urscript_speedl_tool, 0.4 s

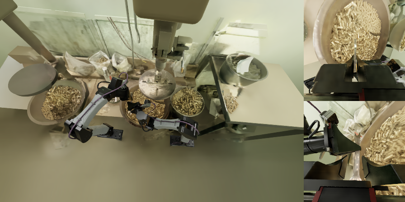R -126 711 343, -40 5 92, 54 82 19, 48. L -131 714 384, 51 77 39, 85 -51 -13, 6. Camera 939, 4 89 46, 100 -5 0

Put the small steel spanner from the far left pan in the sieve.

speedl(in_tool([0.001, 0.000, -0.027, 0.00, 0.01, 0.00]), a=5) # right
rq_move(109) # right
speedl(in_tool([0.002, -0.001, 0.001, 0.00, 0.00, 0.00]), a=5) # left
rq_move(255) # left
